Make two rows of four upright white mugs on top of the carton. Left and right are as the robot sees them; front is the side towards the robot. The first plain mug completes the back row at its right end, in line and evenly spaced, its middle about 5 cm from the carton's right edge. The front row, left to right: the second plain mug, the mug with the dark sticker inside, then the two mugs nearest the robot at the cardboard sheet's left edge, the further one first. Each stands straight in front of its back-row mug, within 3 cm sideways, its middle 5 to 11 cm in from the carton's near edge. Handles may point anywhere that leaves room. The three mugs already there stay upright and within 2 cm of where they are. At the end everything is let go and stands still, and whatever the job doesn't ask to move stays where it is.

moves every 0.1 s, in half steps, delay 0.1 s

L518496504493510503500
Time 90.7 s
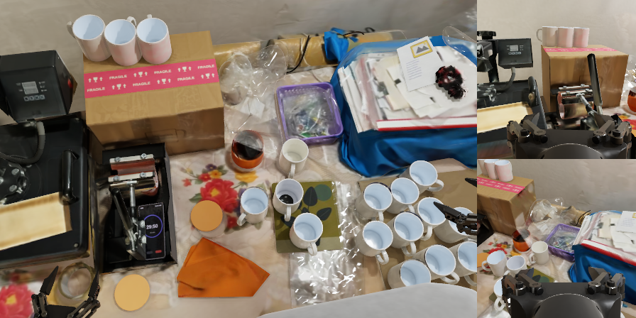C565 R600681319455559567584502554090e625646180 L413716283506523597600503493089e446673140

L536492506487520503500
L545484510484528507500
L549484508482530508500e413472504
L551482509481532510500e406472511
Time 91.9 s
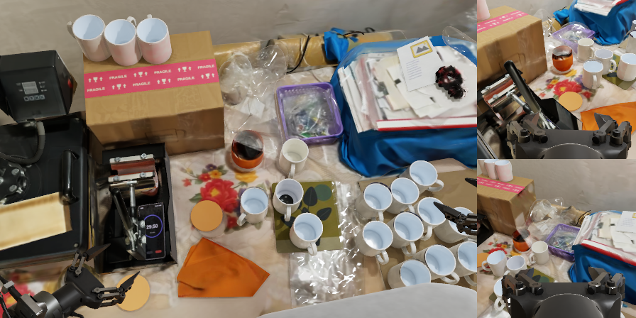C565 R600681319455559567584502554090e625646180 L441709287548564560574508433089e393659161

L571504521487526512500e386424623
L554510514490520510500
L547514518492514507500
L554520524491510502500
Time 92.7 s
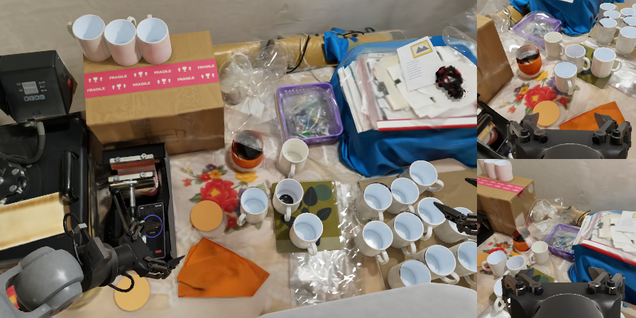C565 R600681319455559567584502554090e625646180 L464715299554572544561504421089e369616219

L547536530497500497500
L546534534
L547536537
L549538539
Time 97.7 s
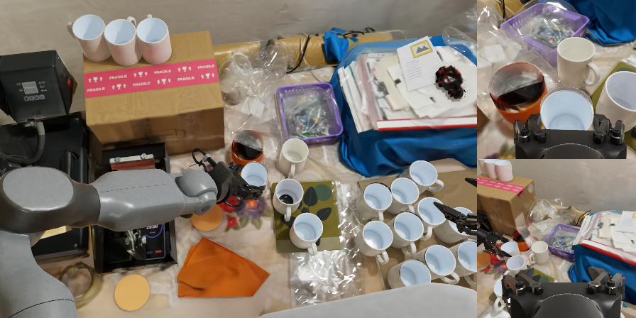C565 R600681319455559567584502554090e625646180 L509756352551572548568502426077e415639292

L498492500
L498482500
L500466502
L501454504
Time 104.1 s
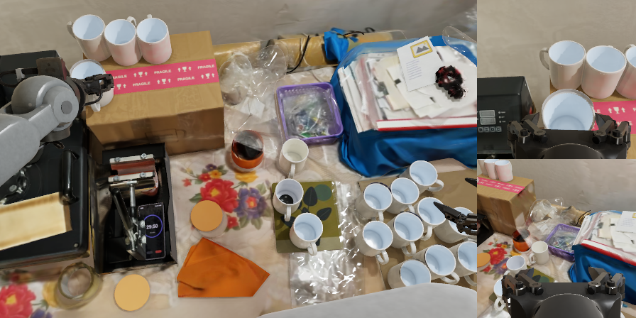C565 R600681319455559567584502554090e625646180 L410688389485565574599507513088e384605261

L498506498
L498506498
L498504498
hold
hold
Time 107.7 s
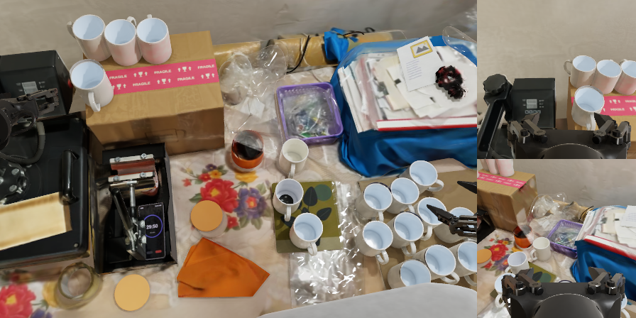C565 R598689319454560565583504556090e625650183 L399658357489563577599502513088e371602221

R445592509494488501500e510544531
R431598508492486500500e510548537
R418602503492482500500e511548543
R408602501494478499500e510548547
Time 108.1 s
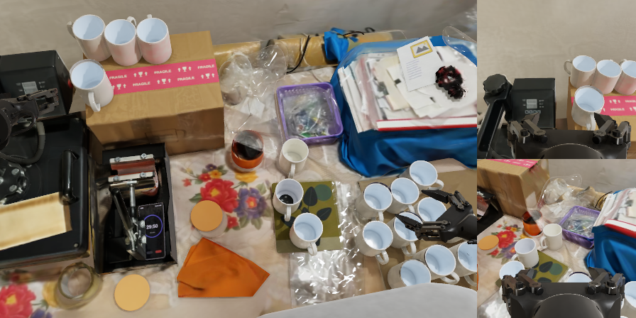C565 R585709320448564557577506564090e627658189 L399658357489563577599502513088e371602221

R403598496495476497500e510546549
R400592491497474495500e510544551
R401584487497474493500e510540551
R406574482497474493500e508534551
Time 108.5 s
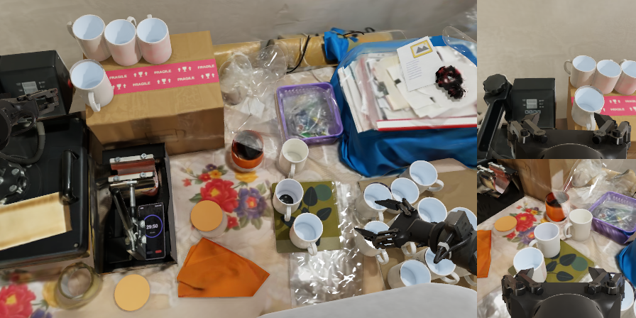C565 R567729318443569545565504576090e629666198 L399658357489563577599502513088e371602221

R414564482499474494500e508530549
R426554482501478494500e505524542
R440542483501482494500e505518534
R456530486501486496500e502512527
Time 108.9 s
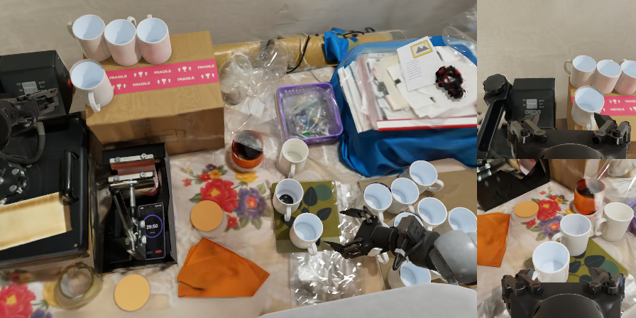C565 R552741315440572536553502585090e630671206 L399658357489563577599502513088e371602221

R473516492500490498500e503508517
R490506498e500504508
hold
hold
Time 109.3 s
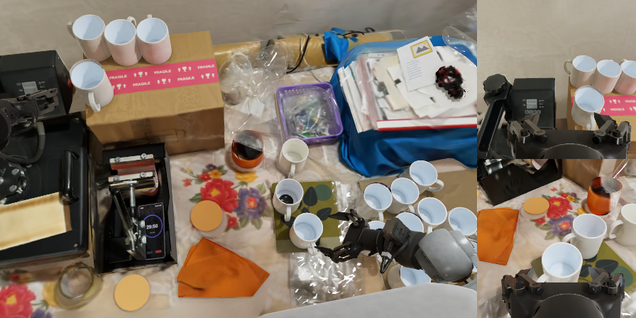C565 R549742314439572533549501587090e630673209 L399658357489563577599502513088e371602221

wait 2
R497512503
R494522509
R494520511
R492520509
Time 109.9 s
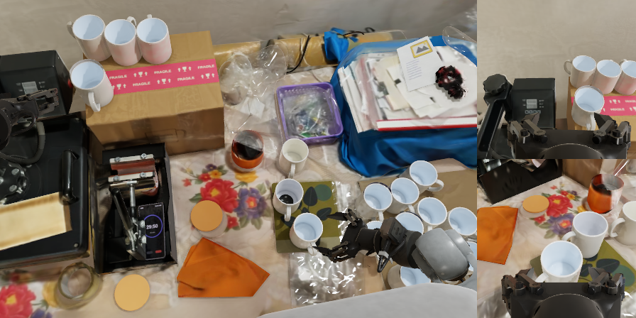C565 R548746315439572533549501587090e630674210 L400658357489563577599502513088e371602221

R490522508
R493518505e505498513
R488516508e506498518
R484520509
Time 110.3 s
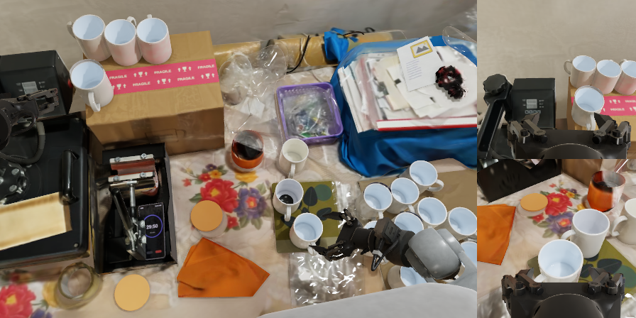C565 R546750316439572533549501587090e630676213 L399658357489563577599502513088e371602221

R484518509
R483516511
R481516512
R481514510
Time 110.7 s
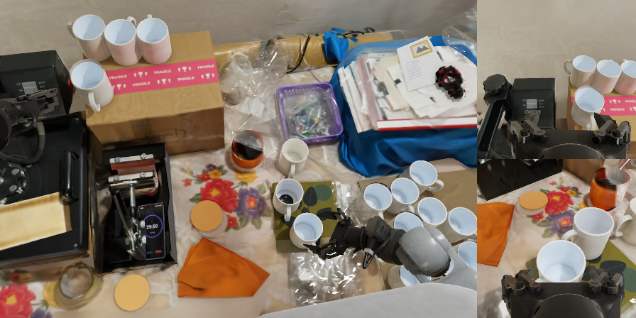C565 R543753318439572533548501587090e630678216 L399658357489563577599502513088e371602221

R486510509
R491508506e503500513
R495504505500502500470e506494509
R500500502500500500470
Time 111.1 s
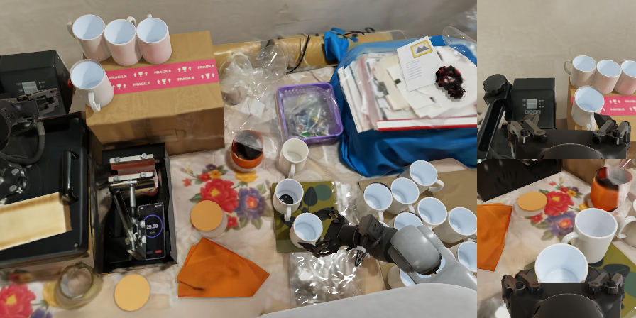C565 R541755319439572533549501587081e629679219 L400658357489563577599502513088e371602221

R500500500500500500479
R500500500500500500483
R500500500500500500483
R500500500500500500483
R500488500
R500476500
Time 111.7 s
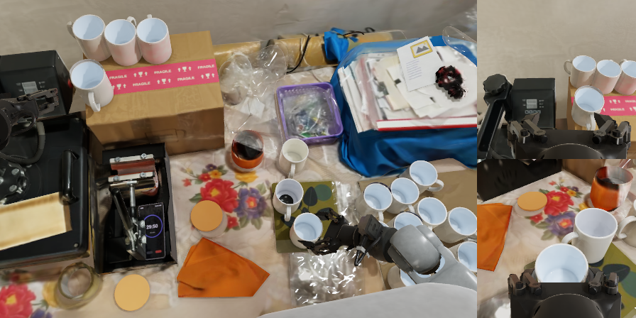C565 R541755319440573533549501587078e630678219 L400658357489563577599502513088e371602221

R498476502
R496474501
R496470499
R496464501e517476508
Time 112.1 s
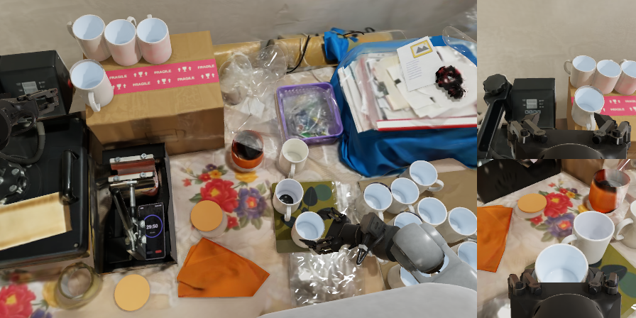C565 R541750319440573533549501587078e631677219 L400658357489563577599502513088e371602221

R496462501e520472510
R498476502
R496476501
R498470502
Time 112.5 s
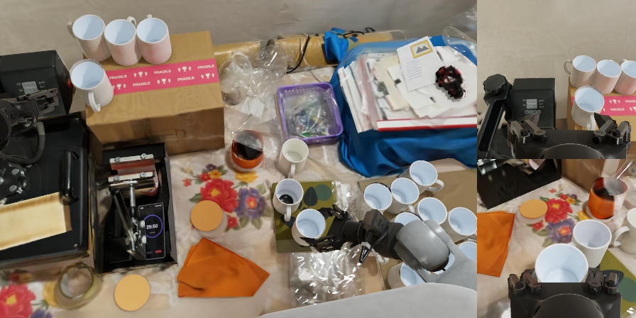C565 R541746319440573533549502587078e633673221 L400658357489563577599502513088e371602221

R496464501e517472508
R496464501e520468512
R498478500
R498476500
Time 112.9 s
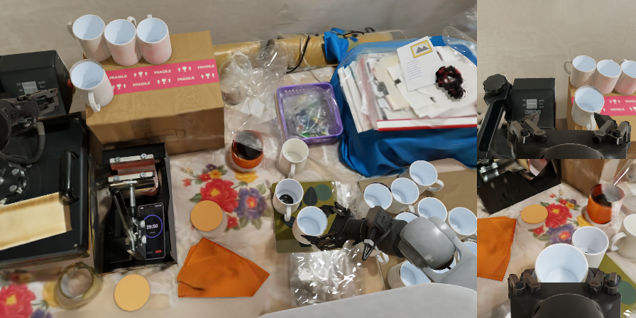C565 R541740319439572533549501587078e636669222 L400658357489563577599502513088e371602221

R498470500
R496464501e518466512
R496464501e521460517
R498478498
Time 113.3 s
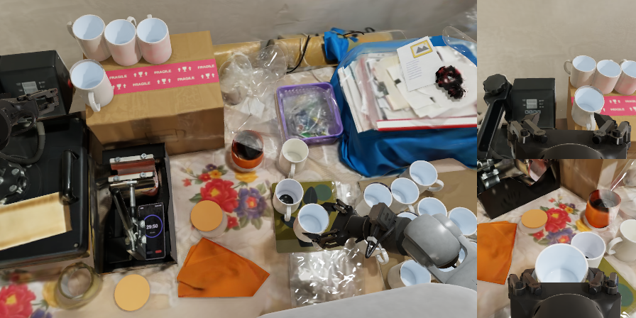C565 R541735319439572533550502587078e638665223 L400658357489563577599502513088e371602221

R496478499
R496472499e512470509
R494464501e516462512
R498466500
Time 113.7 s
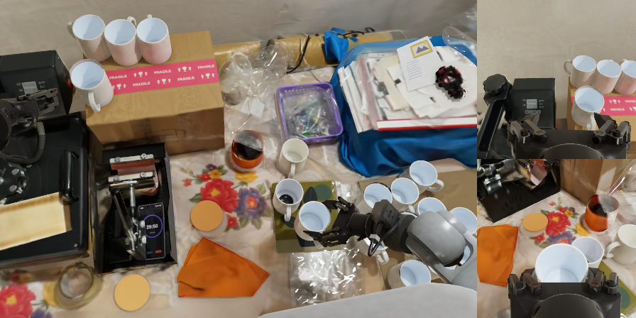C565 R541730319439572533550502587078e640661225 L400658357489563577599502513088e371602221

R498478498
R496488499e509480508
R495496497e509480508
R496496499
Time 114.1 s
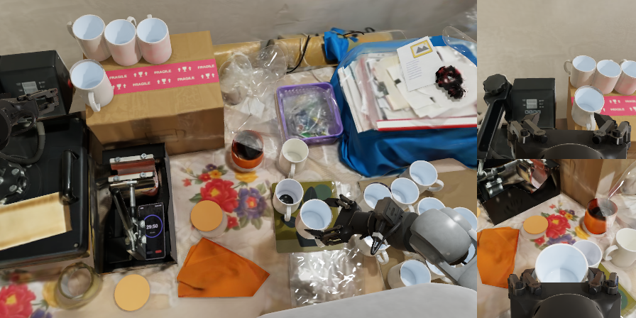C565 R541728319440573533549501587078e641657226 L400658357489563577599502513088e371602221

R496494499
R496494501
R496496501
hold
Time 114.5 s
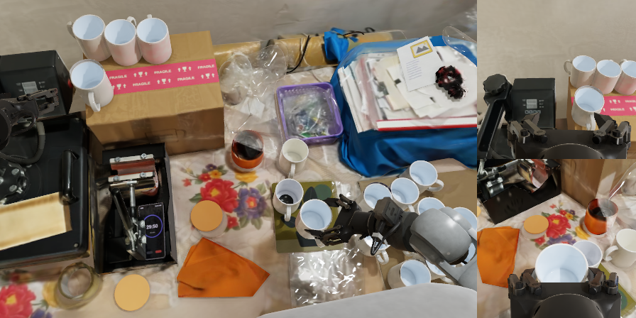C565 R541728319439572533549501587078e642656226 L400658357489563577599502513088e371602221

hold
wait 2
R501496504e501496504
R502486519e508482520
R506472540502504498490e513462544
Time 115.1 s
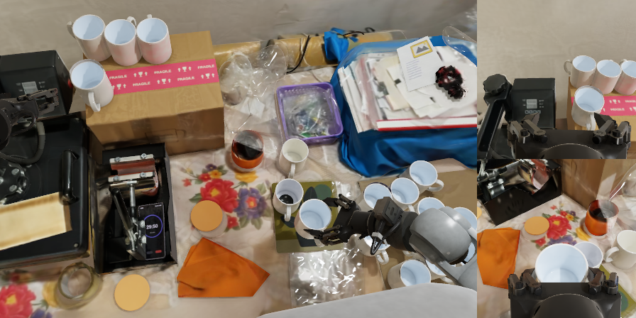C565 R540727320439572533549502587078e642654230 L400658357489563577599502513088e371602221

R509458563503504497490e517444565
R503448572503504497490e515430583
R497436583503504497490e509418594
R484430583503502497490e501410602
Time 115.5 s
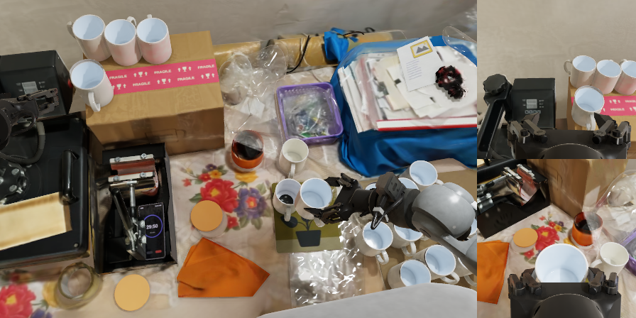C565 R539716333440571536553502585078e644642243 L400658357489563577599502513088e371602221

R472426582505502497490e490408602
R459426575503502497490e481412598
R451436559500502498490e474420591
R453444547e472430576
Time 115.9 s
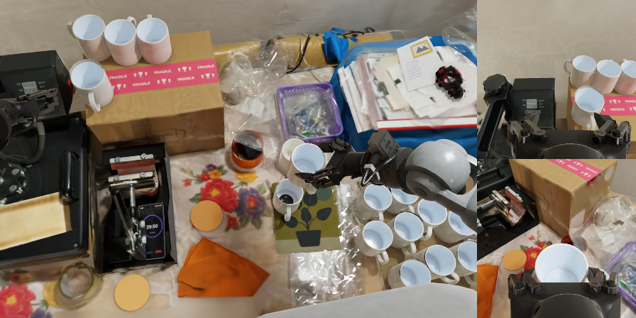C565 R531701347441571538556502583078e642627261 L400658357489563577599502513089e371602221

R461454537e474446556
R476472526e483468533
R493488515e493486515
R503498507
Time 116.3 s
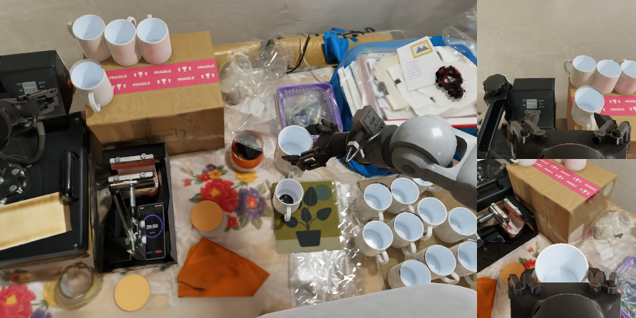C565 R525695351441571538555501584078e638619270 L400658357489563577599502513089e371602221

R505500505
R503498507
R503498507
R503498507
R503498505
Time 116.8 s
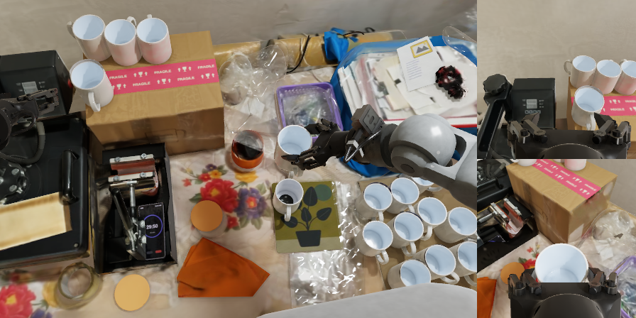C565 R526695351441571538555501584078e638618270 L400658357489563577599502513089e371602221

hold
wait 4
R504500511500502500490e497496505
R511496545503508497490e487486522
R518490590506512491490e472472547
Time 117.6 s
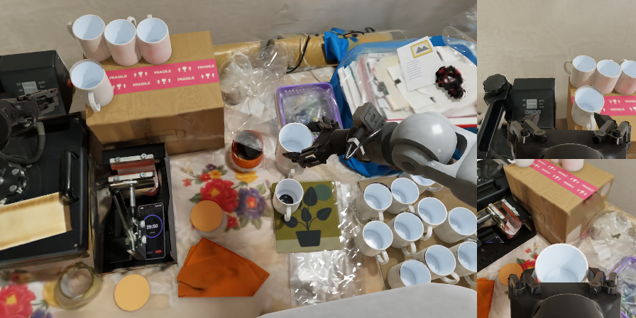C565 R527695355443571540558500582078e636617273 L400658357489563577599502513089e371602221

R514480628511516486490e454462572
R498470655513518486490e435458593
R468460667515518489490e413462608
R435452672516518493490e395474617
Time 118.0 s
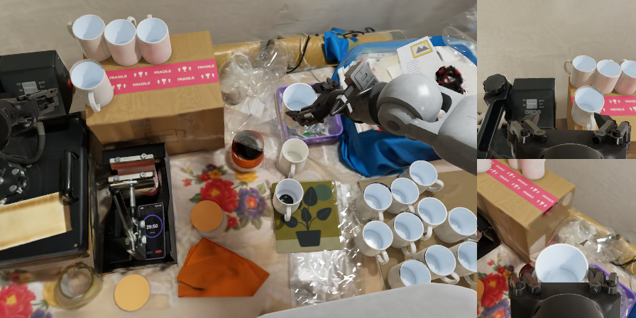C565 R528688386456571554568488572078e625611288 L400658357489563577599502513089e371602221

R394450659515516499490e376490619
R362458640509516504490e363506614
R337472612504514509490e353524604
R323490583499514514490e352540589
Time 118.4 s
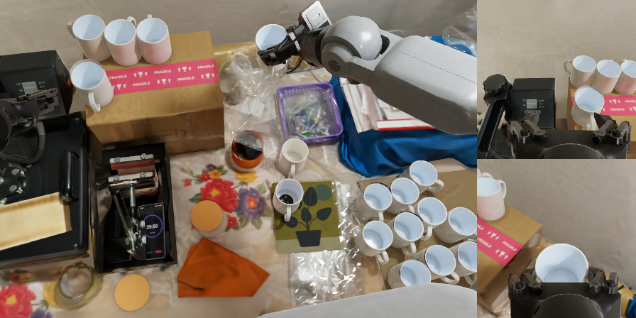C565 R505678416462565565578485560078e601611308 L400658357489563577599502513089e371602221

R325508553494512517490e358550570
R339524527490510518490e373552550
R365532510488510516490e391550534
R398530501489508512490e416540521
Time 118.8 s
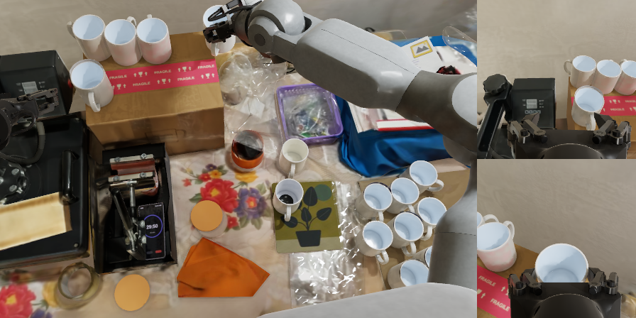C565 R476680424461564566585498553078e578619320 L400658357489563577599502513089e371602221

R436522494492504507490e448526511
R472510496e479512504
R494504499
hold
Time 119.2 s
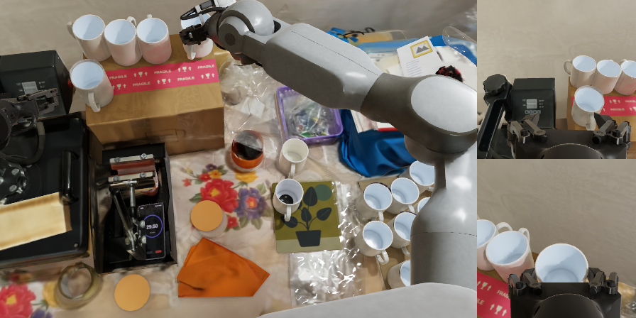C565 R468682424460565564586502551078e569623322 L400658357489563577599502513089e371602221

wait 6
R493504503
R489508506
R485508505
R485508505e480480500
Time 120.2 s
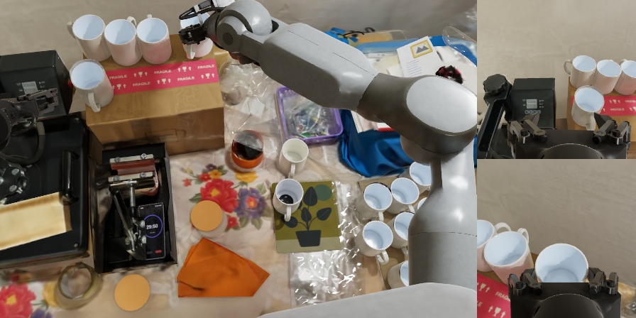C565 R466683425460565564586502551078e567623322 L400658357489563577599502513089e371602221

R487506505e480476500
R490500508
R492496507
R493502503
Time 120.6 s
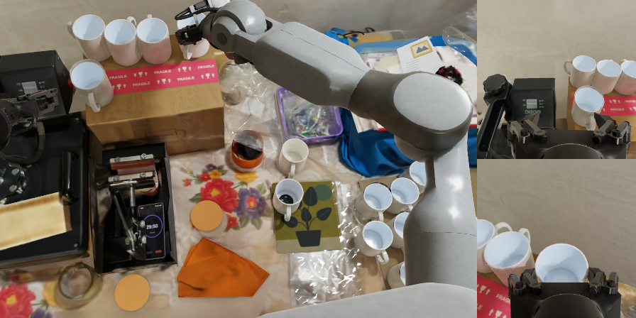C565 R464685426460566564586502551078e564621322 L400658357489563577599502513089e371602221

R495506503
R493508503e488484499
R493508503e486482499
R495502503
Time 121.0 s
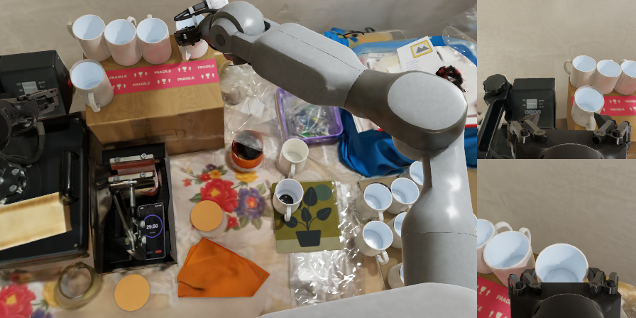C565 R464687426460566564586502551078e562620322 L400658357489563577599502513089e371602221

R497502503
R498506502
R498510502
R498510500
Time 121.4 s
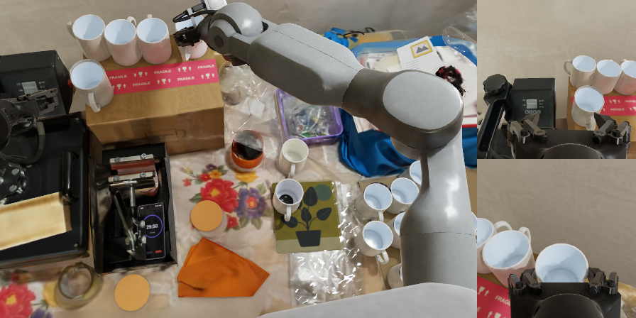C565 R463687426460565564586502551078e561619322 L400658357489563577599502513089e371602221

R498508500e494488499
R500506500500500500514e494486499
R500502500502500498513
R500502500500500500510
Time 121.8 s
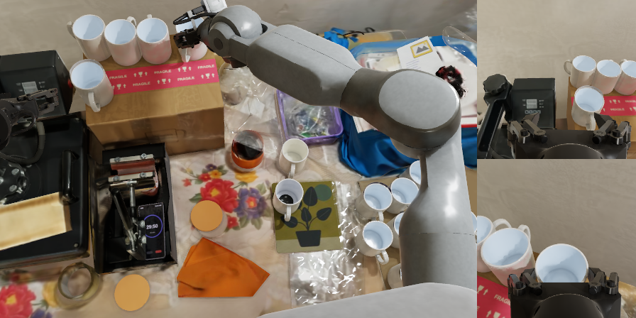C565 R463688427460565565586502551086e560619322 L400658357489563577599502513089e371602221

R499508496
R499508496
R501508496
R501506496
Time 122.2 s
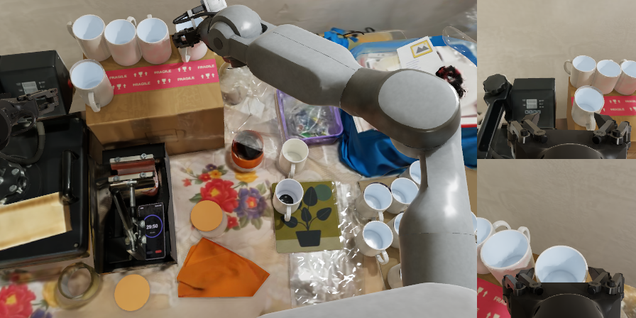C565 R463688427460565565586502551089e560619322 L400658357489563577599502513089e371602221

R500504498
R500504498
hold
hold
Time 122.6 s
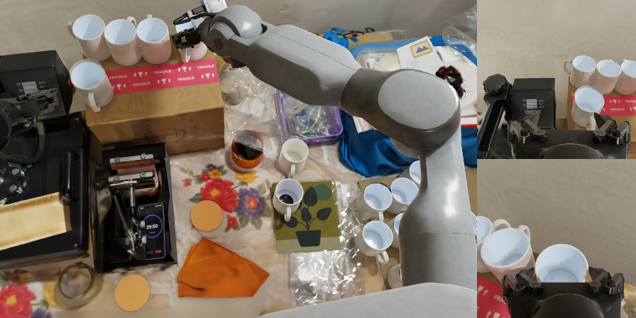C565 R463689426460565564586502551089e560618322 L400658357489563577599502513089e371602221

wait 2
R501492496
R504482493
R506472493
R508466493
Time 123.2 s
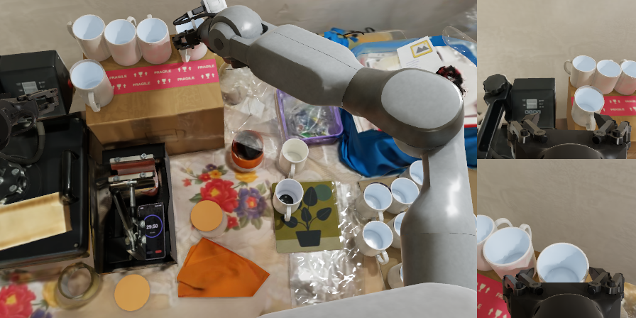C565 R464687425460566564586502551089e562617322 L400658357489563577599502513089e371602221

R508466491
R505474495
R505474495e508472493
R506472491e508466493
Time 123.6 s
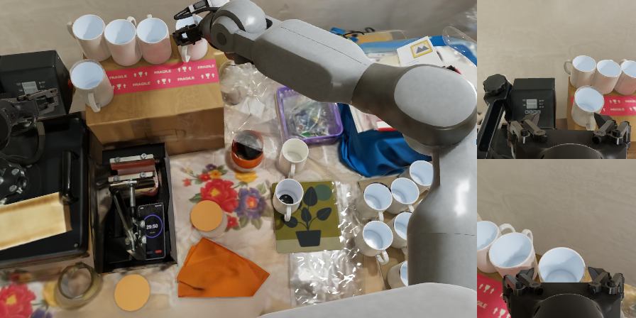C565 R465682423460566564586503551089e564614321 L400658357489563577599502513089e371602221

R508464493
R507468495
R509472494
R508470491
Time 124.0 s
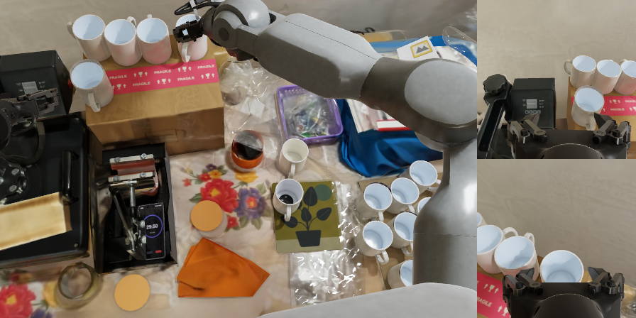C565 R466677421460566564586502551089e566609320 L400658357489563577599502513089e371602221

R503478495
R500488500e499484496
R500496500e497488497
R500494502
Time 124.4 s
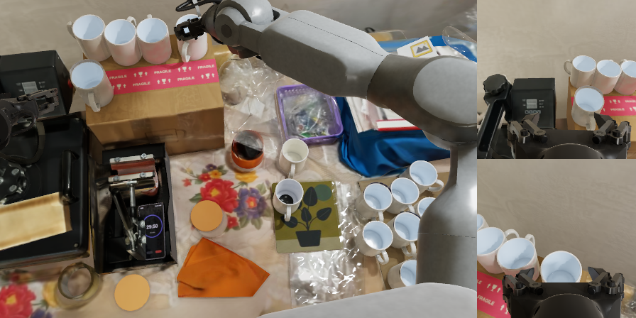C565 R467675421460566564586502551089e567607320 L400658357489563577599502513089e371602221

R498494502
R496496501
R496496499
R498496502
hold
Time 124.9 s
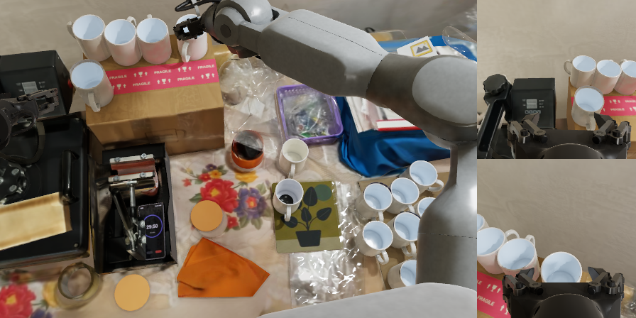C565 R467675421460565564586502551089e568607319 L400658357489563577599502513089e371602221

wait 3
R519500498e519498498
R562500487500504500500e559496490
R610500474500508500500e605494479
R633496463500508500500e628498466
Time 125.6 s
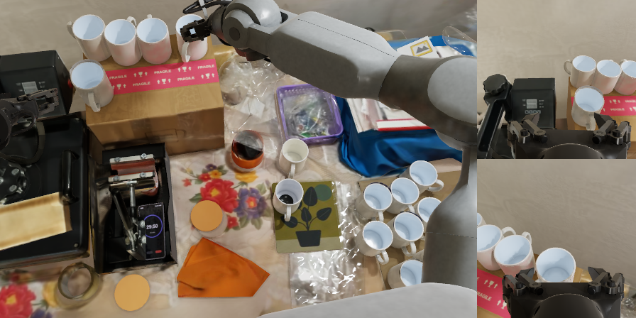C565 R476675418462565565587502549089e576606317 L400658357489563577599502513089e371602221

R621492458502506500500e623500461
R583492467e584502469
R537496481e540502484
R511498494
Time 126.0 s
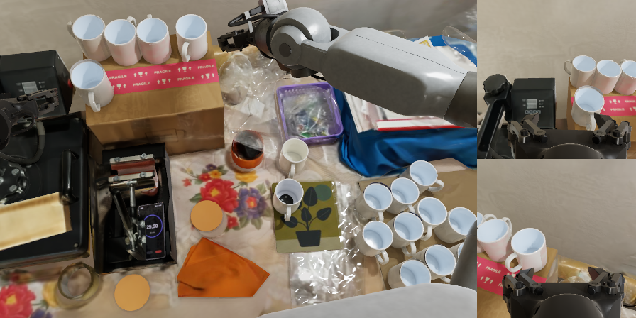C565 R493673412463565567588502547089e593606312 L400658357489563577599502513089e371602221

hold
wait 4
R509520498500502498500e502508500
R528568492504506493500e512530503
R555634473507510487500e524558503
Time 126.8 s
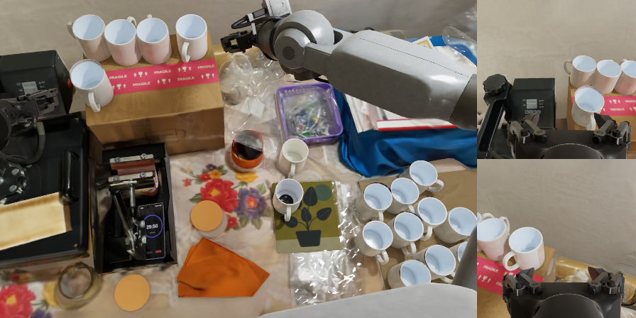C565 R496676412466563570589498545089e596610312 L400658357489563577599502513089e371602221

R577692439508510483500e537582500
R587720398508510483500e547600492
R589720353504510489500e553608481
R583702311501510496500e558608467
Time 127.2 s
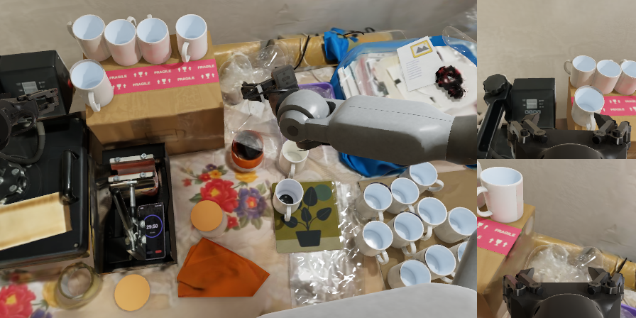C565 R511713396479558579592485536089e603626310 L400658357489563577599502513089e371602221

R577670283497512505500e560602458
R570636269491514512500e558590449
R565600275486516516500e552574446
R557566301484518517500e546556448
